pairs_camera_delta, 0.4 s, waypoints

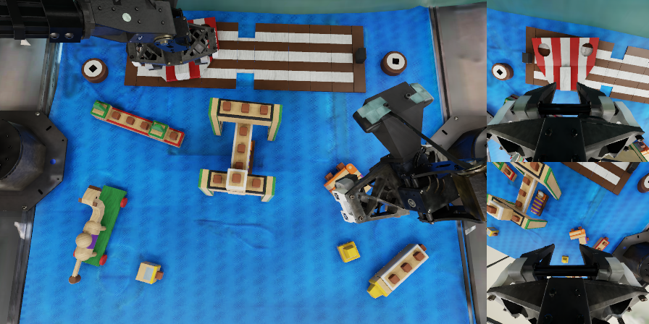R 179 29 517, -21 0 98, 89 -41 19, 59. L -126 -208 668, -5 -7 100, 99 -12 4, 43. Camera 678, 0 -20 -98

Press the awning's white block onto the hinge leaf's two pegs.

R: position x=+49 y=+8 z=+49 rotation rx=+1.0 ry=-1.1 rz=-10.5 grip=+1 | L: position x=-4 y=-2 z=-3 rotation rx=+0.1 ry=-0.2 rz=-0.8 grip=-1
